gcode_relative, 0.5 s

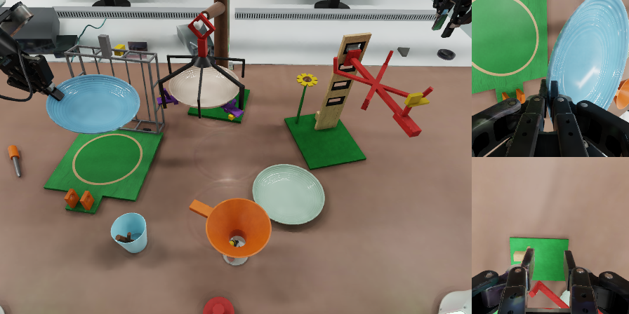R 568 -523 382, 0 0 -100, -97 -25 1, 30. L 439 394 273, -5 -55 -83, -15 -82 55, 3. Camera -134 6 728, 65 -4 -76, -2 -100 3

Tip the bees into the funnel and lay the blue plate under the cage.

T1 G91 G1 X0.0 Y0.0 Z0.0 A0.0 B0.0 C0.0 S29.8
T2 G91 G1 X11.0 Y19.2 Z-54.3 A-2.8 B0.9 C2.0 S0.1
